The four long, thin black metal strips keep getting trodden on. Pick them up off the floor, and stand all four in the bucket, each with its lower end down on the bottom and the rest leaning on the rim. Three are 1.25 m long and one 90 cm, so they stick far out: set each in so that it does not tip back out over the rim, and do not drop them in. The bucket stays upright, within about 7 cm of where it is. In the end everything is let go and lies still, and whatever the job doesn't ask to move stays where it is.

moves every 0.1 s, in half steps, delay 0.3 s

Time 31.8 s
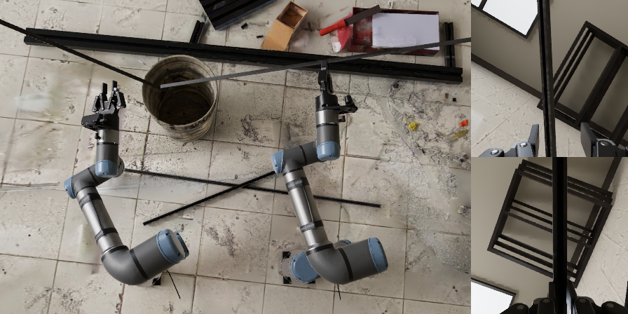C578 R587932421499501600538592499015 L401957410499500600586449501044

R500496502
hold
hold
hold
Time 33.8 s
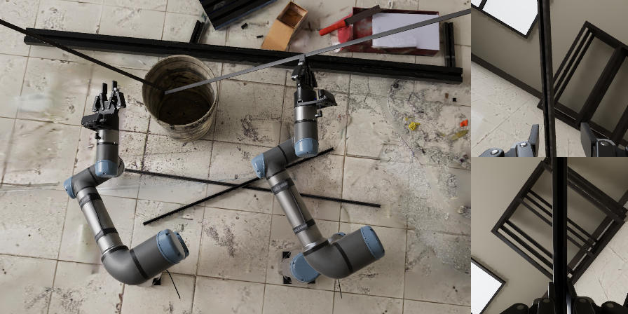C578 R562922421499500600565576501015 L401957410499500600586449501044

R358576495500500468490
R370598496499500474490
R378610496501500478490
R390622497501500482490
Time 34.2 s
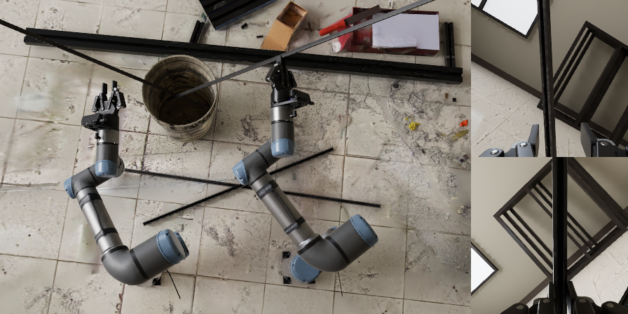C578 R544927421499500600576564501015 L401957410499500600586449501044

R398632497501500484490
R412628498501500488490
R424622496500500492490
R442604497
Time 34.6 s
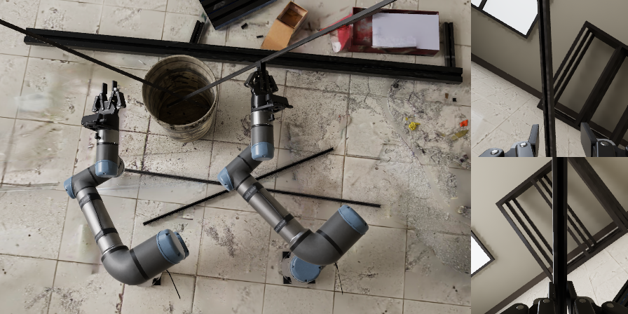C578 R529940421499500600582557501015 L401957410499500600586449501044

R454586498
R468566498
R476548499
R484534499
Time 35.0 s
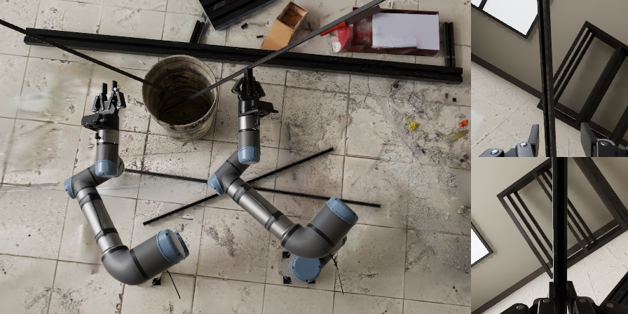C578 R521954421498499600584555502015 L401957410499500600586449501044

R490522500
R494514500
R496508500
R498506500
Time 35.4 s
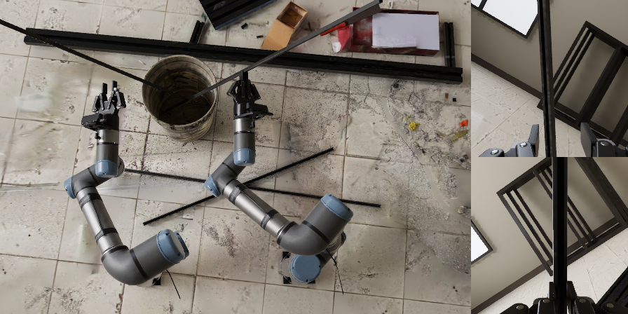C578 R518959421498499600584555502015 L401957410499500600586449501044

R500504500
hold
hold
hold
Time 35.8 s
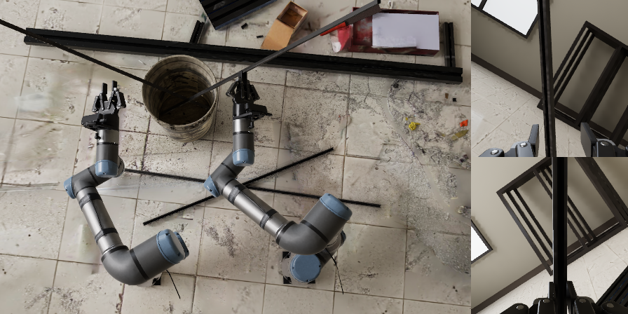C578 R518960421498499600584555502015 L401957410499500600586449501044

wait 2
R500498500500500500529 L504506496498498498500
R500498498500500500529 L508510490496496496500
R500498498500500500529 L521526477490494492500
R500498498500500500529 L532538465485490485500
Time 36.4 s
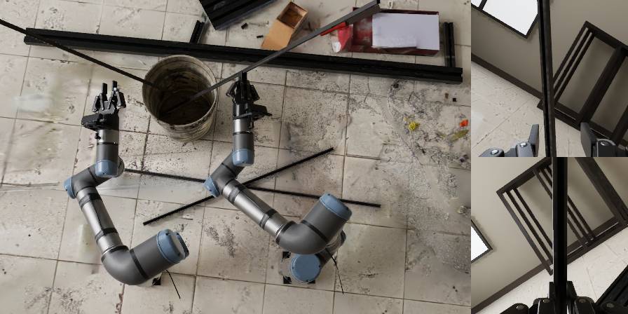C578 R518960421498499600584554502015 L401957410498500600586448501044

R500498490500500500523 L547560446477486479500
R501498480500500500508 L557576431471482473500
R508496456 L570594413466476466500
R515494437 L581608400460474460500
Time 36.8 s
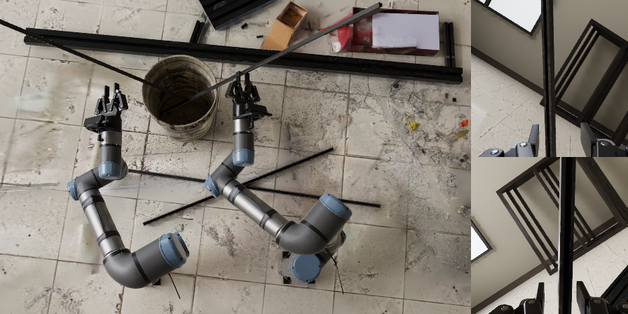C578 R518960420499499600584554502044 L404961407496505600583445507044

R542482414 L587618390456472458500
R567470401 L590624384454470456500
R584462410 L592628380454470458500
R596458427 L592628376454468458500
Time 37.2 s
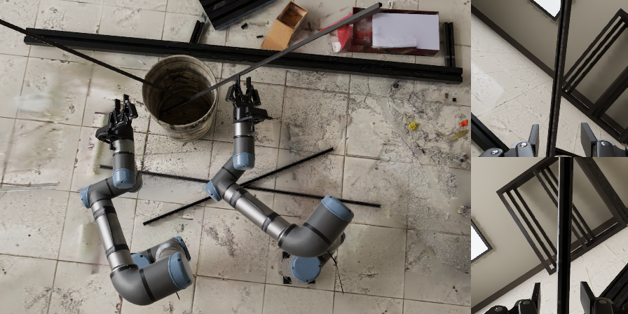C578 R519959415499500600584554501044 L413972396488521597573435523044

R589462448 L594630378454468458500
R578466466 L594632378452468460500
R559474481 L596634383452468460500
R545482490 L596636387452470460500
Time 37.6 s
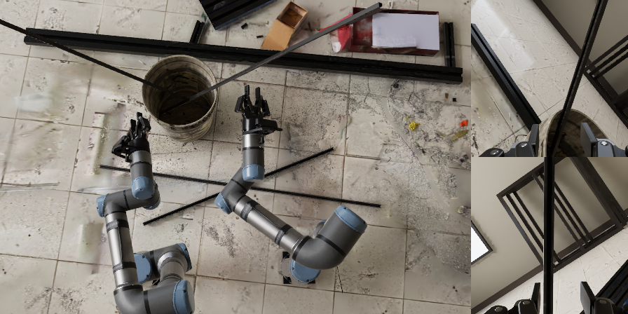C578 R529955405499499600584554501044 L424987382482542589556430544044

R530488495 L599640393452468462500
R520492497 L603642399454468462500
R512496499 L607644407452468464500
R506498500 L610644413452466464500
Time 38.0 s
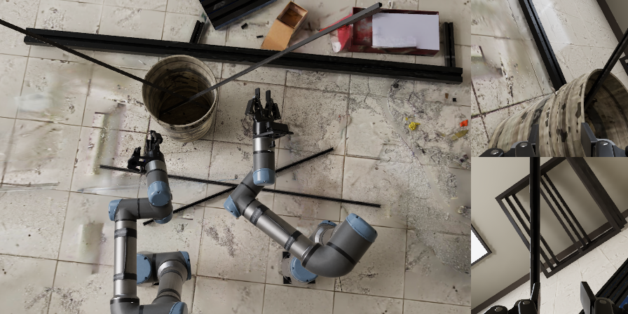C578 R536951402499499600584554501044 L436999369481562576536433565044

L614648421452466466500
L616646426452466468500
L616646430452464468500
L613648431449464470500
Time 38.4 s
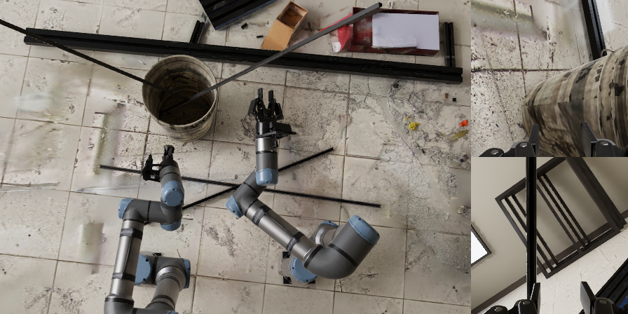C578 R537951402499499600584554501044 L449999358483579559516443581044

L615648432449464470500
L618648430449462470500
L624642426451462472500
L630636422451462474500
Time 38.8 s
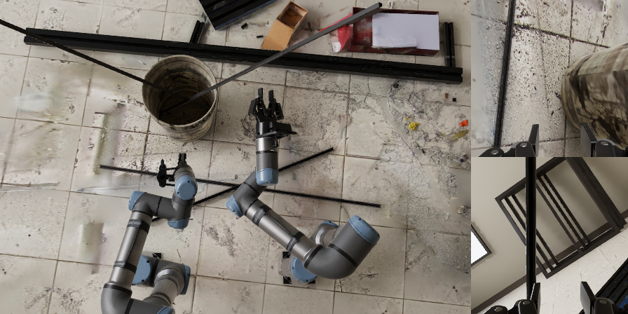C578 R537951402499499600584554502044 L463999349488591539497460592044

L630624422455464478500
L630612422459464482500
L616600428467470486500
L603590435472474491500
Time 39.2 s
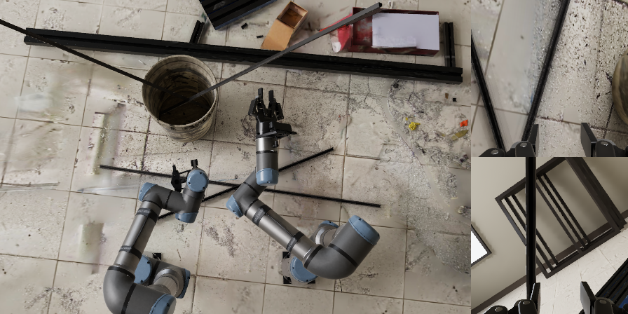C578 R537951402499499600584554502044 L478999341495598518479481596044

L579578448480480493500
L560568461486486495500
L539554474492490498500
L525544483494494498500
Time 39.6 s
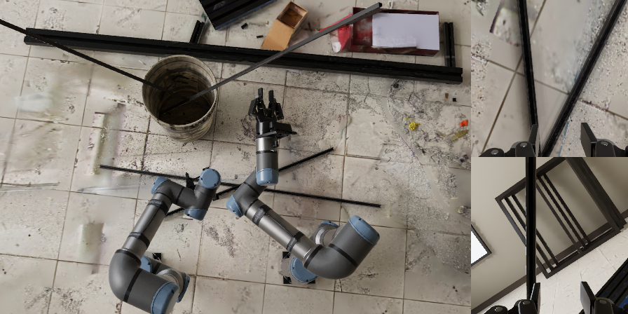C578 R537951402499499600584554502044 L492999332499600504466496594044

L515532489
L508522494
L504514496
L502508498
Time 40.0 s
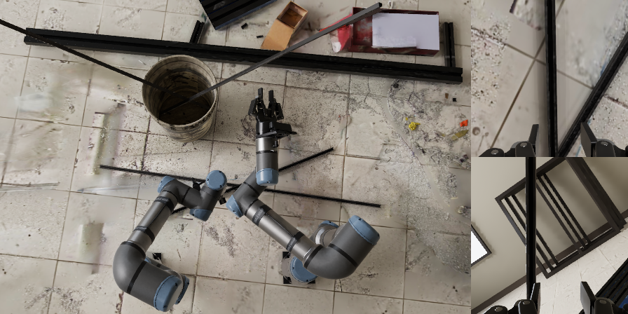C578 R537951402499499600584554502044 L496999329500600500462500593044

L500504500
hold
hold
hold
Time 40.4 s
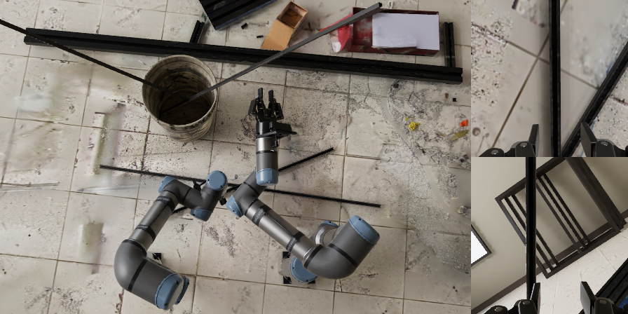C578 R537951402499499600584554502044 L497999329500600500462500593044

hold
L500506500
L500514500
L502532498
L502548498
L502564498
L502574498
L502570498
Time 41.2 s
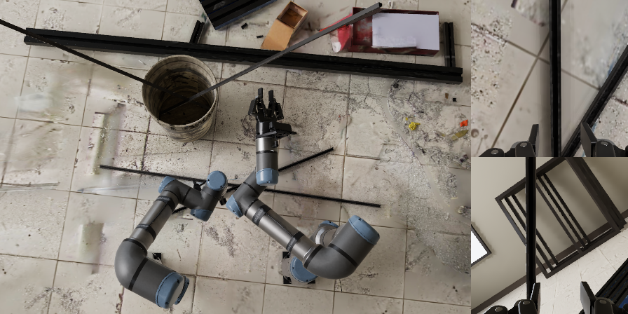C578 R537951402499499600584554502044 L497999329500600500462500593044

L502562498
L500548498
L500536498
L500524500
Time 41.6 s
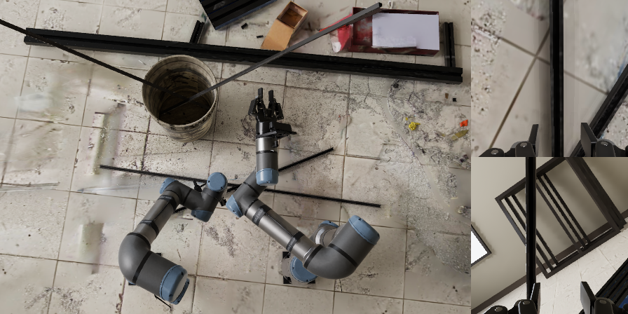C578 R537951402499499600584554502044 L497999329500600500462500593044

L500516500
L500508500
L500504500
hold
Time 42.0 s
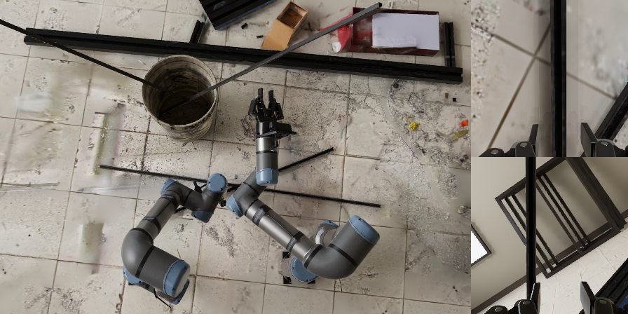C578 R537951402499499600584554502044 L497999329500600500462500593044

hold
hold
L500500500500500502460
L500500500500500502460
L500500500500500500460
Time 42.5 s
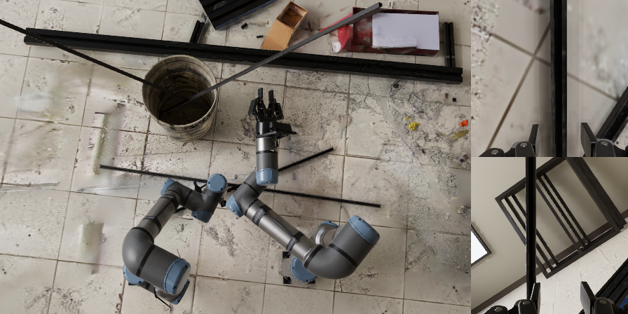C578 R537951402499499600584554502044 L497999329500600500462500593044

hold
L500500500500500500466
L500500500500500500480
L500500500500500500486
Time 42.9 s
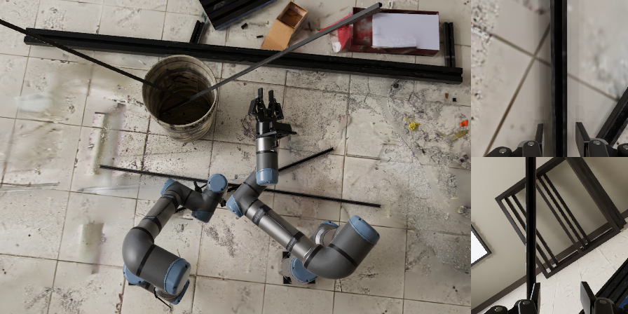C578 R537951402499499600584554502044 L497999329500600500462500593021

L500500500500500500486
L498490500502500500486
L498480502
L492454506
L485430511506502500490
L467400522512504501490
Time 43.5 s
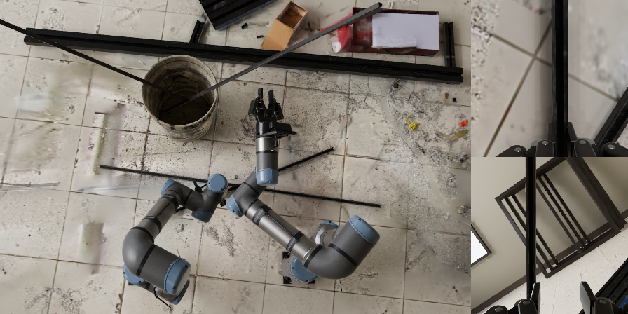C578 R537951402499499600584554502044 L497999329500600500462500593014

L448376532518508501490
L420358544526510503490
L397346553532514504490
L381340560538516506490
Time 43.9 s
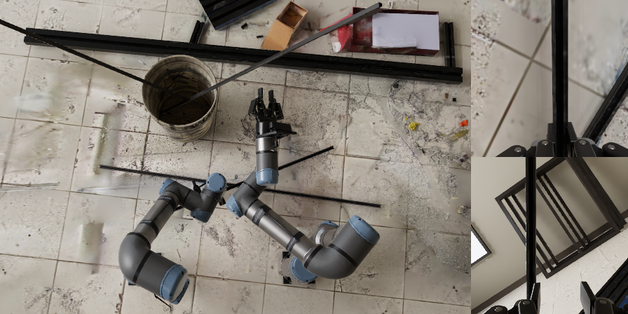C578 R537951402499499600584554502044 L495999330500600502463498593014

L371336562540516506490
L365336562542518506490
L363334563542518508490
L363334561544516508490
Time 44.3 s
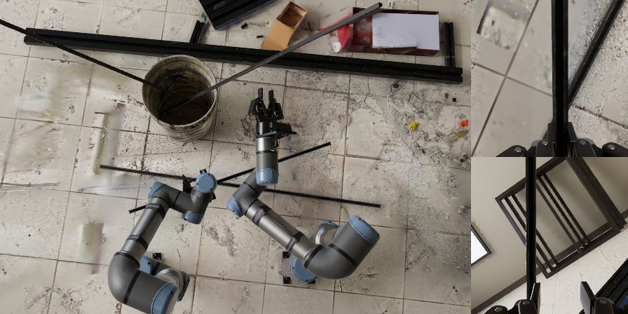C578 R537951402499499600584554502044 L482999337499599517469484594014

L363332561544516508490
L365330560544516508490
L365328560544516508490
L365328560546516510490
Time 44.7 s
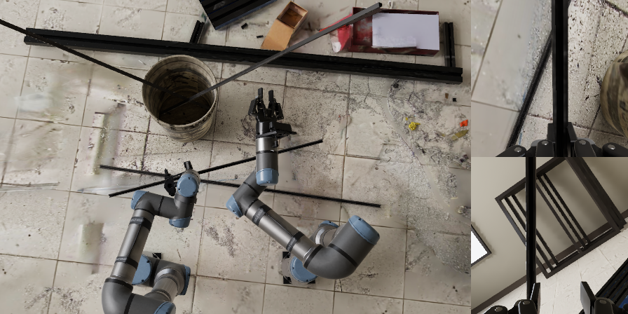C578 R537951402499499600584554502044 L466999345498594534476467591014

L365328560545514512490
L363328561547514514490
L363330563547512514490
L360334569547512516490
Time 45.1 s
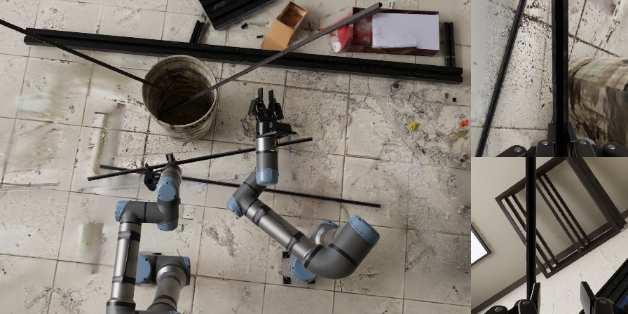C578 R537951402499499600584554502044 L449999353498586550483450585014

L358338575547512518490
L356344581547512520490
L352350587545510522490
L349358593545510522490
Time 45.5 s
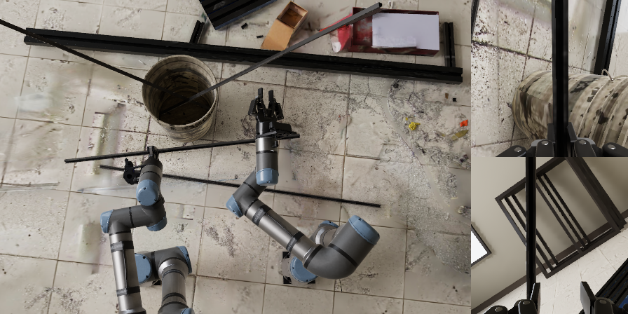C578 R537951402499499600584554502044 L433999361497575566490434574014

L345364597545508524490
L343370600545508524490
L341374602543508524490
L339378602543510524490
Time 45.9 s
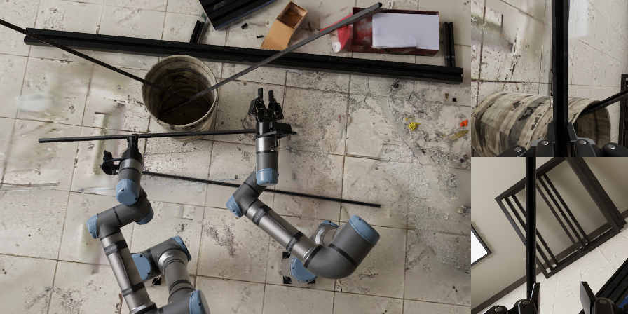C578 R537951402499499600584554502044 L418988370494562578499422562014

L337382602543510524490
L335384602543510526490
L333386602543512526490
L333388600543512526490
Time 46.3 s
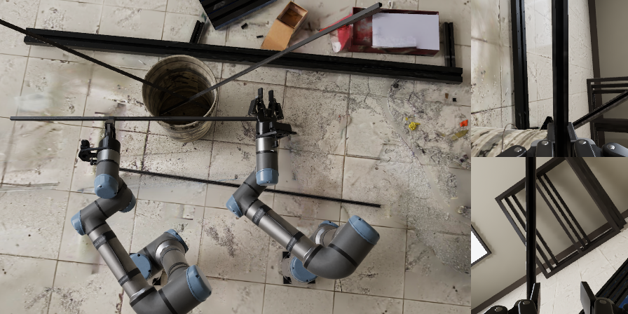C578 R537951402499499600584554502044 L396971384492544589510411545015

L333390598543512528490
L339396592541512526490
L346402587539512526490
L364414574535512524490
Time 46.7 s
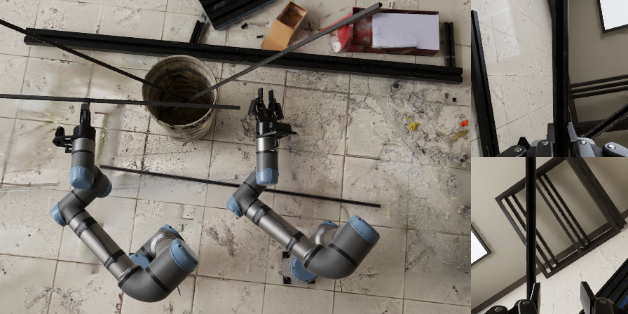C578 R537951402499499600584554502044 L376957397493526596521406527015

L379426564531510522490
L401440551525508517490
L420452542519506513490
L442466531513504511490
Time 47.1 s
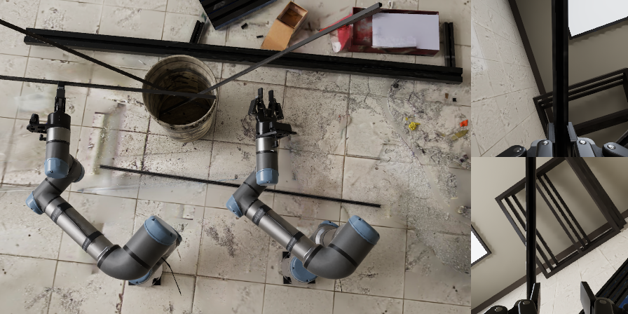C578 R537951402499499600584554502044 L358945407496510599532406511015

L457476522510504506490
L471484515508502504490
L482490509
L490494506
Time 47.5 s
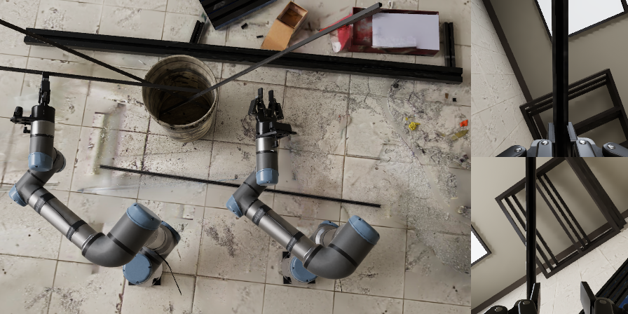C578 R537951402499499600584554502044 L349940412498502600537407503015

L494496502
hold
hold
hold
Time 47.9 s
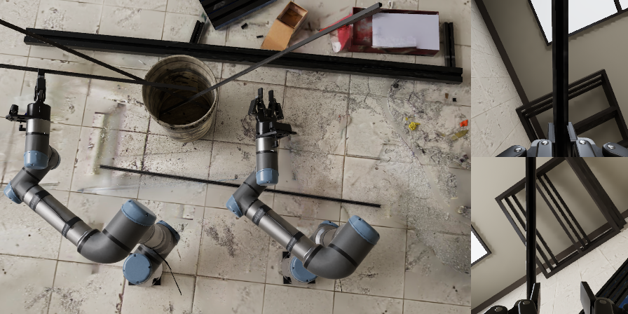C578 R537951402499499600584554502044 L347939413498500600538408501015

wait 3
R500508498496502502500 L506498500500500504490
R498516494494502502500 L510496500500500506490
R499538488486504507500 L524490499499500514490
R497558484479504511500 L536482500499500518490
R495590474471508519500 L556476499499502526490
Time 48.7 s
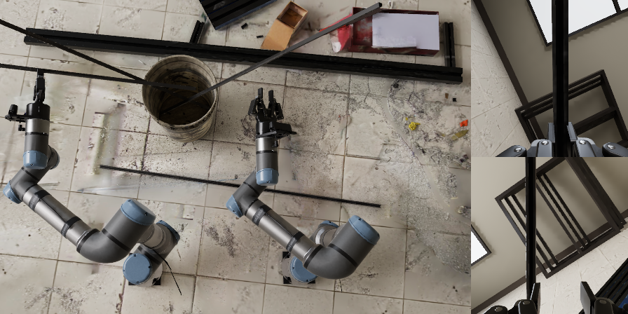C578 R537951402499500600584555501044 L347938413498500600539408500014

R494614468463510522500 L570472499498502532490
R490642457455512528500 L584472500498502536490
R488662449450516532500 L592476498498500538490
R487676441446518533500 L598484499498500538490
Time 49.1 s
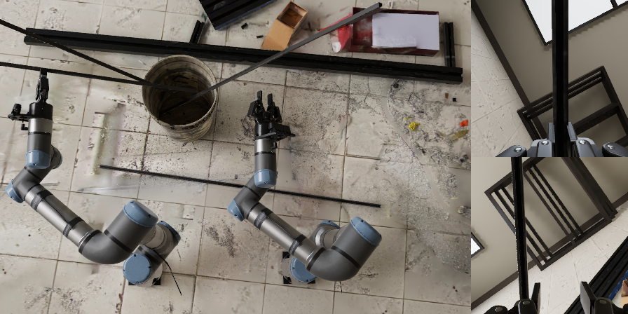C578 R537959400501510600580559494044 L352936413499500600546411501014

R487684435444520535500 L602490499500500538490
R487686431444524535500 L604502499500500536490
R486686427442526535500 L606510499500500534490
R486684421442528535500 L604522499500500532490
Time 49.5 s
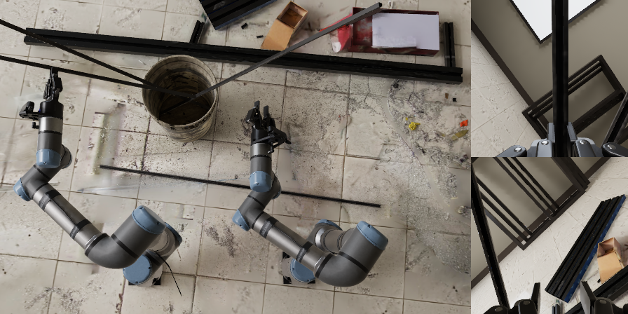C578 R535978394504531595571566476044 L363934413499500600560420501014

R484682417442530533500 L602530501499500530490
R482678411442532533500 L598542501499500528490
R480676407440534531500 L596550501499500526490
R479672403441536529500 L590558498499500524490
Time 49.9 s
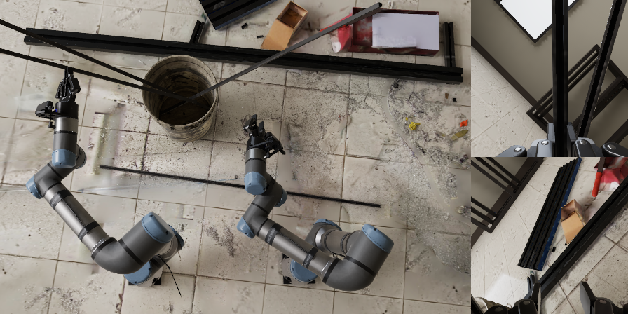C578 R533999386507553584557567453044 L375935414499500600570429501014

R479668401441536529500 L586566498501500520490
R477666397439538527500 L580572498501500518490
R475664395439540527500 L576576500501500516490
R473660393439540525500 L572580499499500514490
